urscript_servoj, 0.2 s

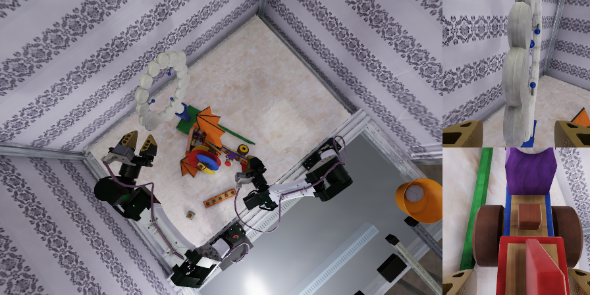R joints 79 120 66 -42 70 31, 215 -9 50, 92 -21 -34, 22 -47 86, 55. L joints 11 105 86 17 66 -5, 503 227 342, 55 -83 -2, -83 -55 11, 47. Camera 259 98 950, 9 -6 -99, -65 -76 -1
servoj([1.3722, 2.0873, 1.1537, -0.7414, 1.2246, 0.5360]) # right
rq_move(108) # right
servoj([0.1878, 1.8352, 1.5046, 0.3019, 1.1438, -0.0834]) # left
rq_move(129) # left

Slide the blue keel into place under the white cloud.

servoj([1.3686, 2.0738, 1.1500, -0.6888, 1.2583, 0.5044]) # right
rq_move(107) # right
servoj([0.1884, 1.8313, 1.5038, 0.3115, 1.1454, -0.0870]) # left
rq_move(127) # left
